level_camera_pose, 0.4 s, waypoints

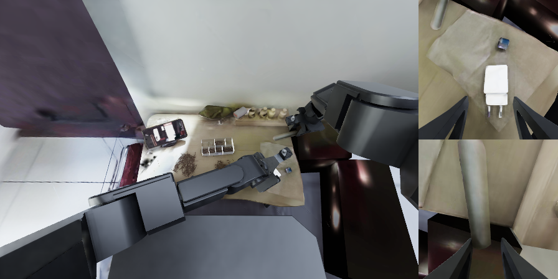R 359 639 404, -16 99 2, -22 -6 97, 35. L 190 591 208, 50 82 26, 45 0 -89, 55. Base. Camera 646, 0 87 49, 100 0 0
R590660351484599502478494597035 L547648302550582526545500411055 B500500500

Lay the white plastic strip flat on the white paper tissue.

R591660349489599500472497596029 L534642302549582530552500415056
